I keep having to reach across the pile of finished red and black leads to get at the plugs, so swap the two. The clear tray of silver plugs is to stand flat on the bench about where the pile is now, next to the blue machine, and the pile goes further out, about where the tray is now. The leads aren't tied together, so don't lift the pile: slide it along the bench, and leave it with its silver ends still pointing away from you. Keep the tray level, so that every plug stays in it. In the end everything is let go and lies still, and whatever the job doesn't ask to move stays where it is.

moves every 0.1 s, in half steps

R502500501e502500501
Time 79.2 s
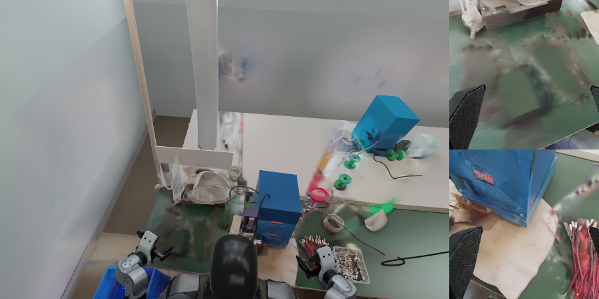C548 R584716315474558577596503529083e578708248 L449717326542559569587495451082e443712262

R508502505501502503500e502500504
R520504510e506498506
R528506515502504504500e511496509
R538510521502506504500e513494513
R549516523500508504500e516492517
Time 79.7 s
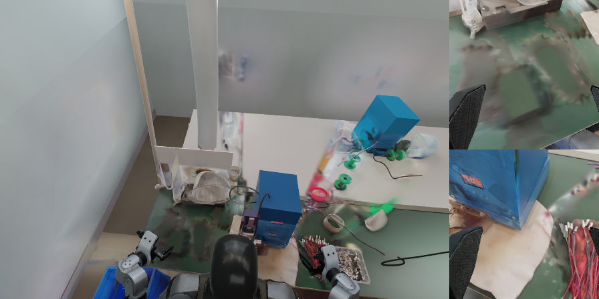C548 R588717317474556578596507527083e579708249 L449717326542559569587495451082e443712262

R555522525499508506500e519490519
R563528523495512504500e520490522
R569536522494514501500e520490522
R574542518493516500500e519488523
R577548512491516499500e519486523
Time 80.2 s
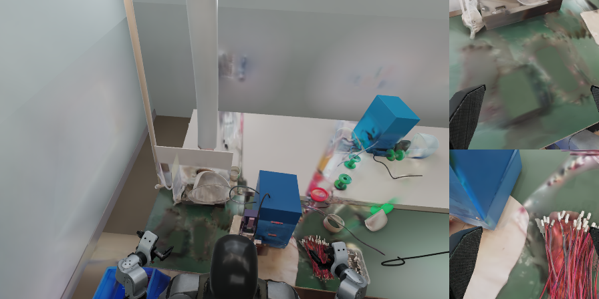C548 R603725322479559578598513516083e583706254 L449717326542559569587495451082e443712262

R577550508489518495500e519486523
R577550501487518494500e519486523
R575550493485518491500e517486522
R574546487486516489500e515484521
R568540481484516488500e513484520
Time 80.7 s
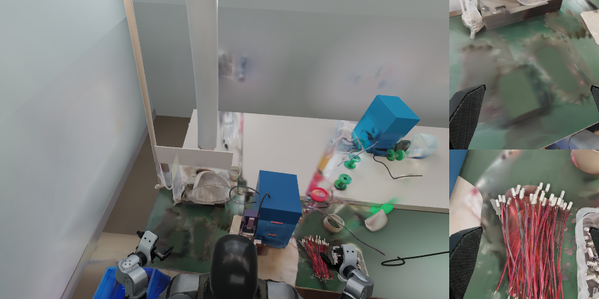C548 R618737321492568573599511501083e587703259 L449717326542559569587495451082e443712262

R563534478485514486500e513486517
R556526478487512487500e511486516
R548518480489510488500e509488515
R537510485492506490500e507490511
R526504492495504492500e505492508
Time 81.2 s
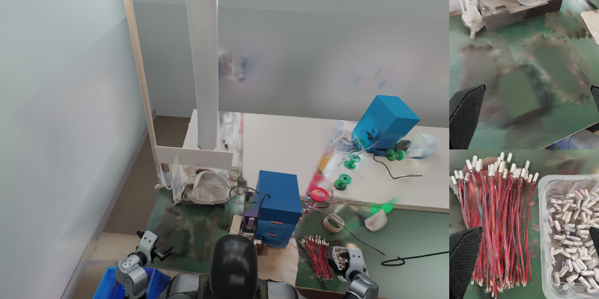C548 R628744315502575566600505492083e589701262 L449717326542559569587495451082e443712262

R515496498497500493500e504494505
R508490503
R506488506
R505488508
R505488508
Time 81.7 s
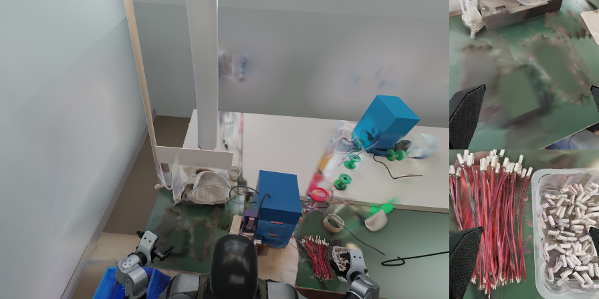C548 R629745315503576565600504491083e589701262 L449717326542559569587495451082e443712262

R505488508
R503490507
R502492504
R502494504
R502496501
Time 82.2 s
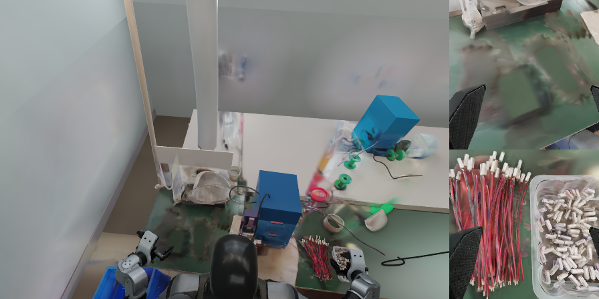C548 R630743316504575566600502492083e589701262 L449717326542559569587495451082e443712262

hold
hold
hold
hold
R500514500500500500460
R502526501500498500460
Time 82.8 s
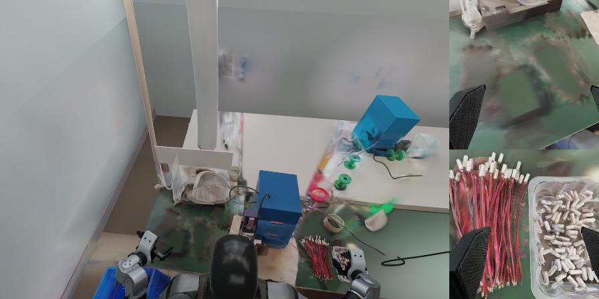C548 R630743316504575566600502492070e589701262 L449717326542559569587495451082e443712262

R499536502500498500460
R498542499499498502476
R497544498499498502488
R498542499499496502500
R497544498
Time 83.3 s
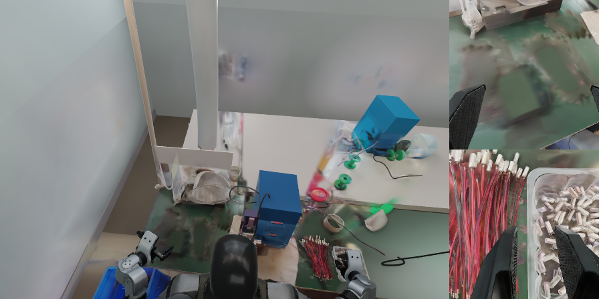C548 R631750317504574568600501493027e588704267 L449717326542559569587495451082e443712262

R497542498
R494544494
R494544494
R493544496
R493534496
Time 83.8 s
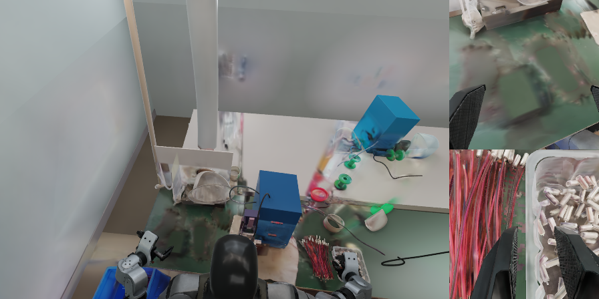C548 R631757317504573568600501493027e588706273 L449717326542559569587495451082e443712262

R493522493494498501500
R492514495
R493508500496496502473
R492508502498498503473
R494508499497498501486
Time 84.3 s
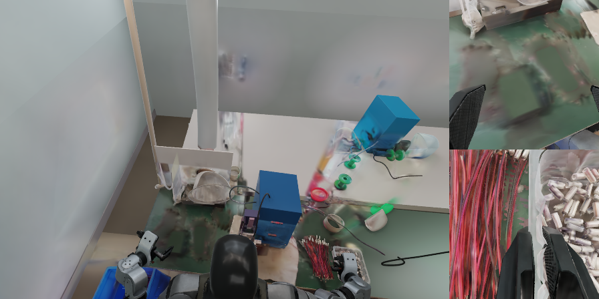C548 R631759317503574567600501495008e588706274 L449717326542559569587495451082e443712262

R495506497497500501493
R494506499498500503493
R496506500498500503493
R497494498
R498480499
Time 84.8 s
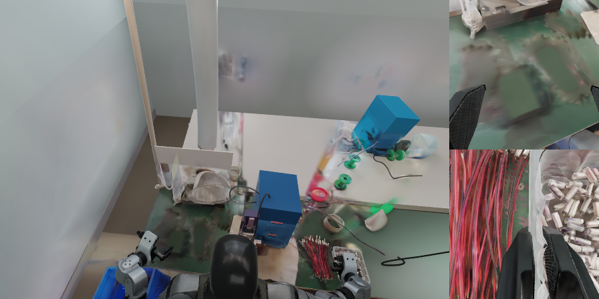C548 R630759316502576565600501495008e588706273 L449717326542559569587495451082e443712262

R496468502
R501460506
R504456512507500497493
R508448517509500496493
R509444520510498495493
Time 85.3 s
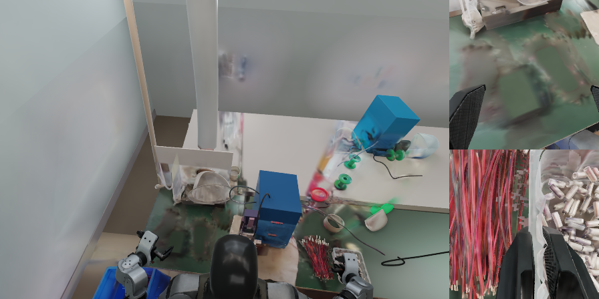C548 R629755315500577563600504494008e588705267 L449717326542559569587495451082e443712262

R509442515508498495493
R507444516508498495493
R509446515508500495493
R507460516508498495493
R508470514508498495493
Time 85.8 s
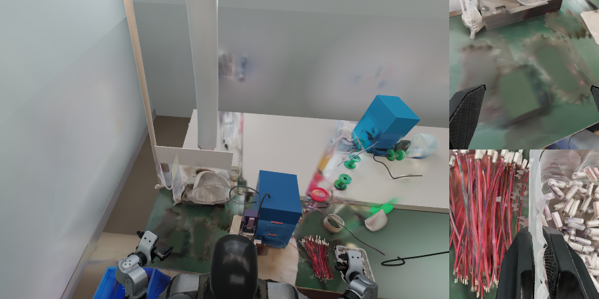C548 R629749315501577564600504494008e589702265 L449717326542559569587495451082e443712262

R506476513506498494493
R509476512506500494493
R509476512506500494493
R509478512508498495493
R505482510506498494493
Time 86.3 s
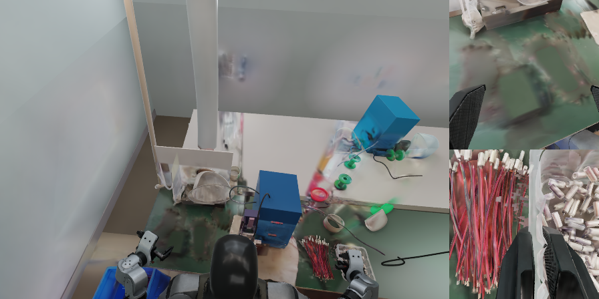C548 R630747316501576565600503494008e589702265 L449717326542559569587495451082e443712262

R503490507
R502494504
hold
hold
hold
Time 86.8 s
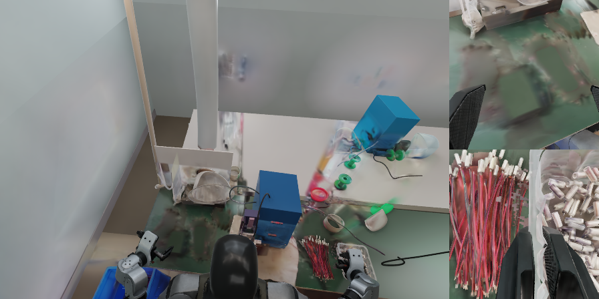C548 R630746317502575566600502495008e589702264 L449717326542559569587495451082e443712262

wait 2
R489500495
R476500492500498500493
R465498495502496501493
R463498498503496502493
R474496500
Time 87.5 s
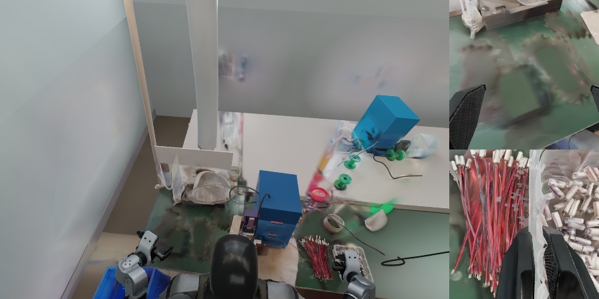C548 R625746315501576565600502497008e588702259 L449717326542559569587495451082e443712262

R475496499503498502493
R473498498
R466500493502498501493
R465498492502496501493
R476496497
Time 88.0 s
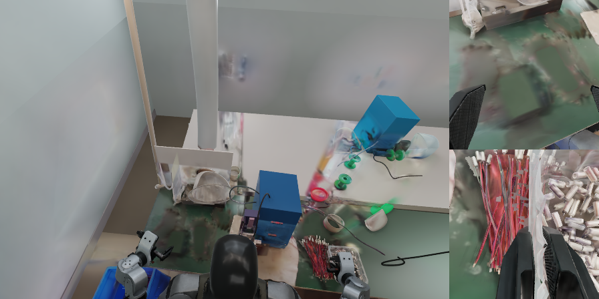C548 R619746313499576565600502500008e585703254 L449717326542559569587495451082e443712262

R476496497
R474498493502500501493
R466500491
R466498493502498501493
R477498495
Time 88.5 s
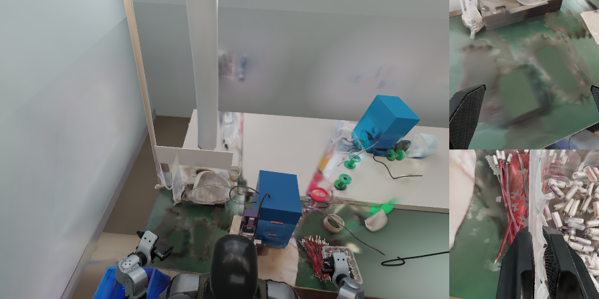C548 R613745313497575566600502503008e583703250 L449717326542559569587495451082e443712262

R478498494502498501493
R475500491
R467500489501498503493
R466498491
R478498494
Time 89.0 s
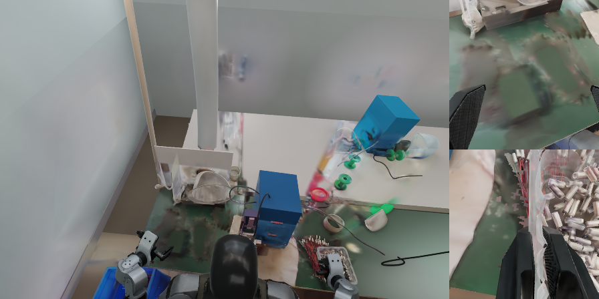C548 R607745312495575566600502506008e581703247 L449717326542559569587495451082e443712262

R478500494502500501493
R475500491
R468502487500498500493
R466500491
R468500492500498500493
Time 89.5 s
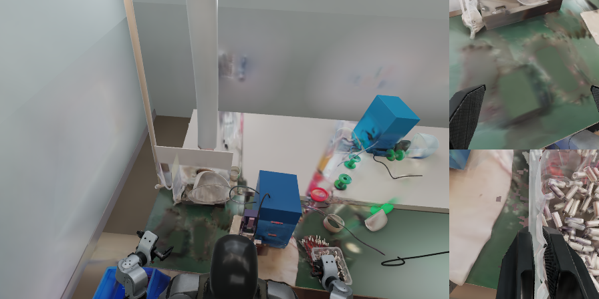C548 R601745311494575566600501508008e578703244 L449717326542559569587495451082e443712262

R466500491501498503493
R467502489
R465502488501498503493
R464502490
R463504491499498502493
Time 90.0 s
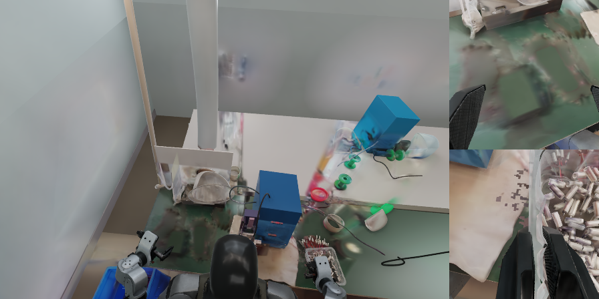C548 R595744309492574566599501511008e576703241 L449717326542559569587495451082e443712262

R463504491499498502493
R461506490499496502493
R461506490
R461506490499498502493
R461504490
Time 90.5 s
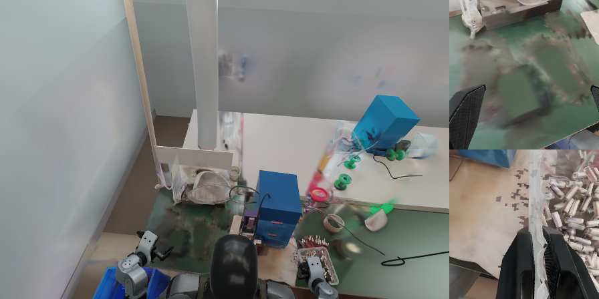C548 R587744309490574566599501514008e573703239 L449717326542559569587495451082e443712262

R464506490499498502493
R463506491
R463508491499496502493
R460508492
R461510490499498502493
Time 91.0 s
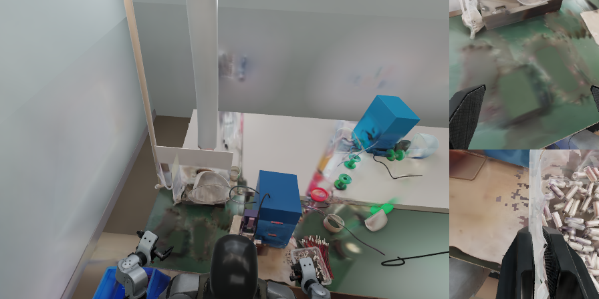C548 R579745308487574566598501518008e570703237 L449717326542559569587495451082e443712262

R463510491499498502493
R461510490e490492489
R460508492497496501493e492490490
R466506493
R466510498
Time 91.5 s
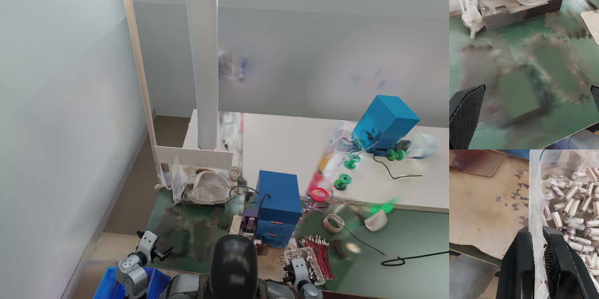C548 R573746307486575565598501520008e569702236 L449717326542559569587495451082e443712262

R470518495501500503493
R466524493501498503493
R466524493e494496494
R466524493499498502493e496496495
R465526492
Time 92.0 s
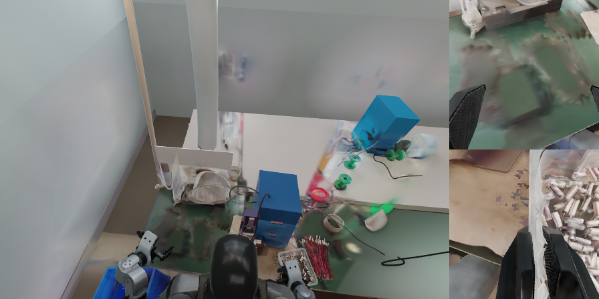C548 R567750307484575565597501523008e568702235 L449717326542559569587495451082e443712262

R468520494500498504493
R474524496
R476528497
R476532497
R474532496
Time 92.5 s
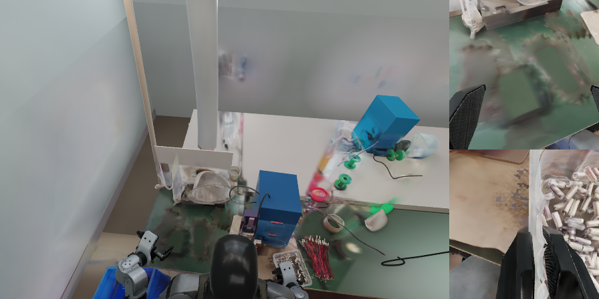C548 R563756307483575564597501524008e567704235 L449717326542559569587495451082e443712262

R478526498
R483516497
R488506497e500498500
R488502497501502503520e501496498
R488502497500502504519
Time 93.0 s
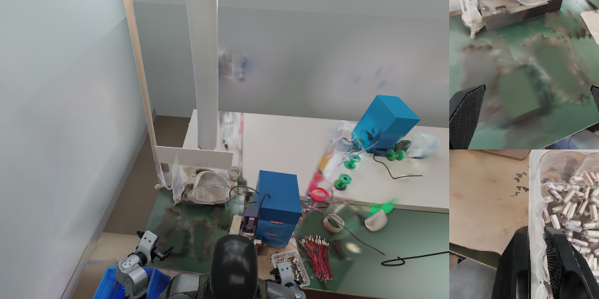C548 R563758308484574565597499524018e567705236 L449717326542559569587495451082e443712262

R485504493499502506515
R486504492497502505500
R490504494
R493502496
R497502498
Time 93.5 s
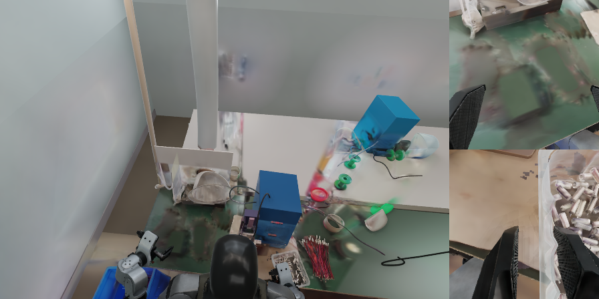C548 R561758307483575564597501524026e566705236 L449717326542559569587495451082e443712262

R498488499
R499476502
R500466500
R502464501
R502472501
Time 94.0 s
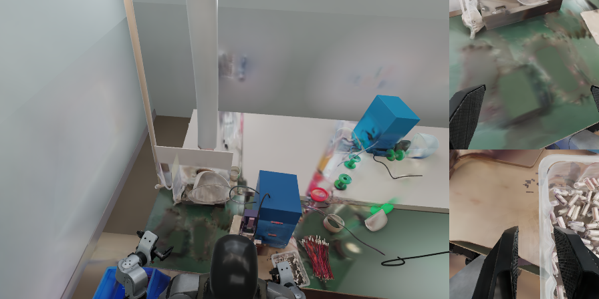C548 R561753306483575564597502523026e567703235 L449717326542559569587495451082e443712262

R505472503498498499500
R508470503498494499500
R510466504497492498500e532474508
R508466505498492499500e536472510
R507466504498492499500
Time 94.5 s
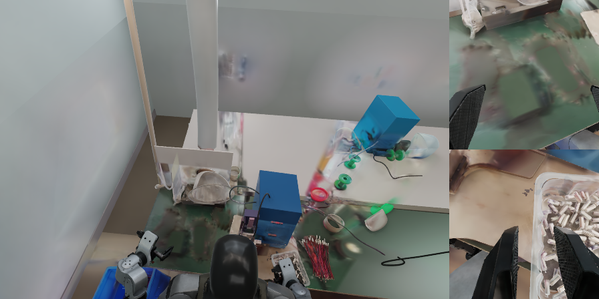C548 R562747307480576562596502528026e572698236 L449717326542559569587495451082e443712262

R508464505498494499500
R508462505498492499500
R501460510500490500500
R499468513504494500500
R495480511504496500500
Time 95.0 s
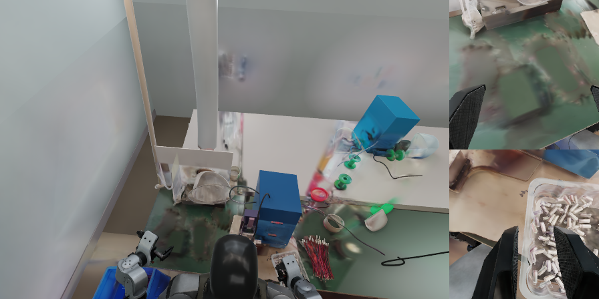C548 R564742307478578558595502532026e578691238 L449717326542559569587495451082e443712262

R496488507
R494490506
R494492506
R496492507506496499500
R495492504
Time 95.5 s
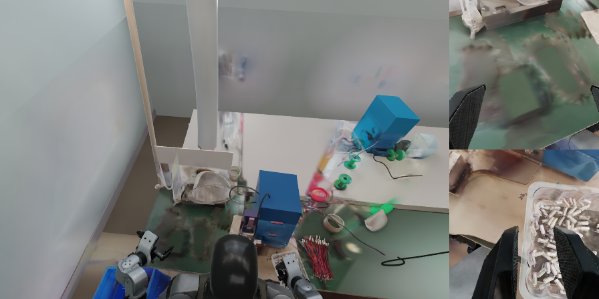C548 R564741307478577559595502532026e578691238 L449717326542559569587495451082e443712262

R495494504
R496496502
R494496501
R494496501
R494496501
R493498500
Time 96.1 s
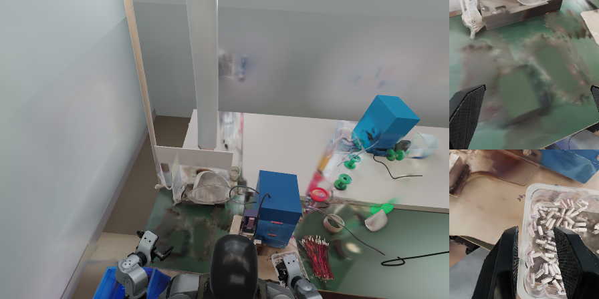C548 R564740308479577560595501532026e578691238 L449717326542559569587495451082e443712262

R493498500
R493498500
R491498499
R493498500
R503500502496488500540
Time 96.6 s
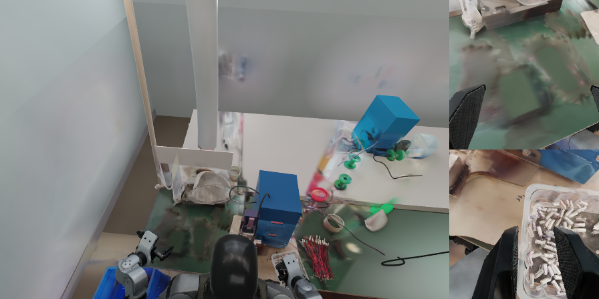C548 R564740308478577560594501533033e579690239 L449717326542559569587495451082e443712262

R516502505493478496540
R532504508491474492540
R557512510489480488524
R579518509487486487512e531470538
R583518511488490485500e527472536
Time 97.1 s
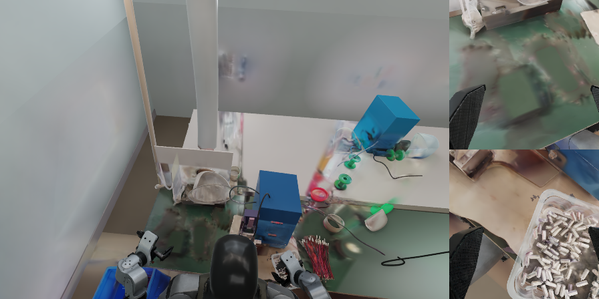C548 R563740308465581547582502558082e585686245 L449717326542559569587495451082e443712262

R584516512489490484500
R583516514491488485500
R585514515491488485500
R585514515491488485500
R585514515489490484500
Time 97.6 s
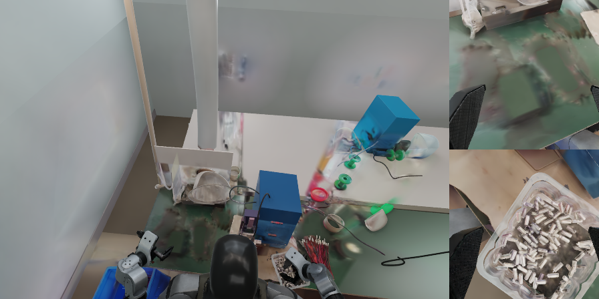C548 R570741309461586534567502574082e589682253 L449717326542559569587495451082e443712262

R583514514489490484500
R583512514489490484500
R585510515492488483500
R585510515492488483500
R583510518494484480500
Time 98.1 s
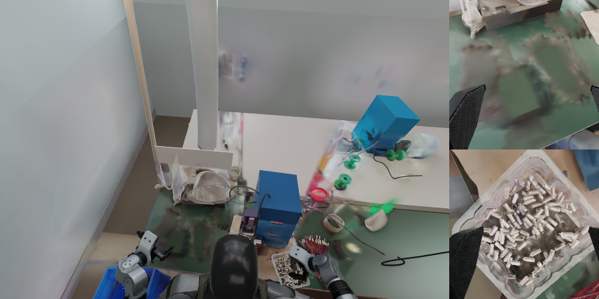C548 R576743311460589520551504586082e592680261 L449717326542559569587495451082e443712262

R580512523496480476500
R570510520499492478500
R569512517499492478500
R572510521500488477500
R572506521500492477500
